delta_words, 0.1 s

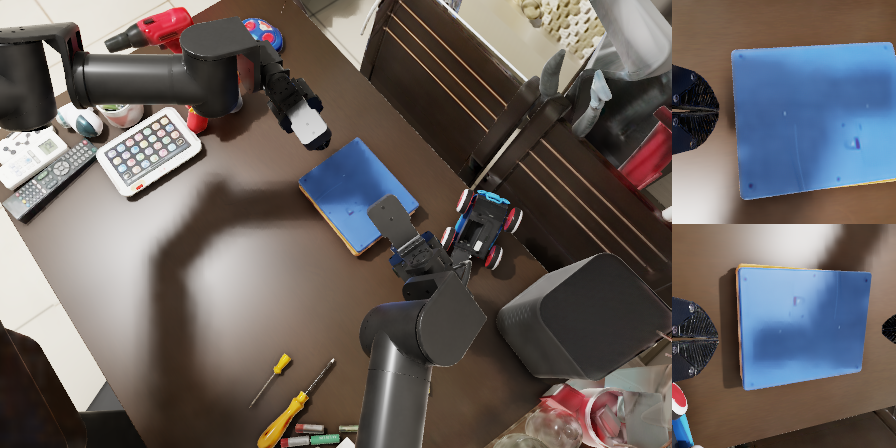R 123 871 273, -6 86 51, 80 -26 54, 0. L -30 896 491, 32 95 -3, -81 26 -52, 0. Camera 964, 0 94 33, 100 0 0

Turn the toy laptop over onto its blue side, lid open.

R right 1 tipaway 0 L right 2 up 3 away 5 tipnear 5 cw 1 tipright 3
